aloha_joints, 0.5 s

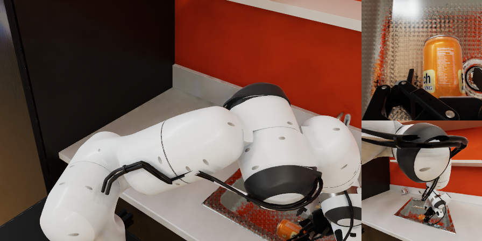R joints -63 57 30 -98 2 129 46, 510 -238 27, 1 58 -81, 100 -2 0, 87. Camera -350 -471 953, 67 51 -54, 61 -79 1
[-1.098, 0.996, 0.524, -1.717, 0.028, 2.250, 0.800, 0.99]

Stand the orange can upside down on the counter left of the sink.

[-1.093, 0.996, 0.520, -1.714, 0.029, 2.249, 0.799, 0.54]
